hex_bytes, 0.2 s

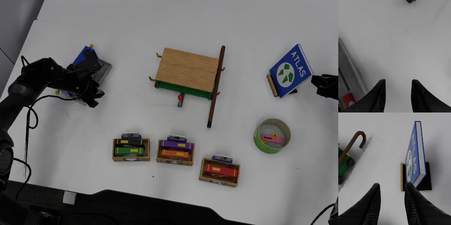R 410 726 400, -36 63 69, 93 26 24, 23. L -214 814 412, 38 89 25, 55 0 -84, 27. Camera 944, 0 92 38, 100 0 0

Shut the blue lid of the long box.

800800800800800800C587057047B288081C710B4C
